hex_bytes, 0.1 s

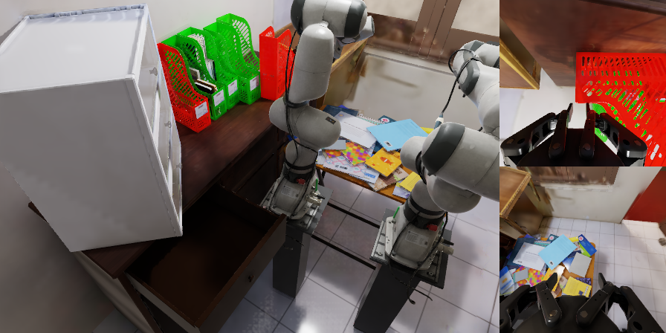R 747 663 962, 20 89 42, 88 3 -48, 89. L 188 713 1488, -80 45 40, -46 -2 -89, 33. Camera 1047, -3 70 71, 100 4 0

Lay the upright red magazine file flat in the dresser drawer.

8008008008008008000007FE8018627FF8037EDA44
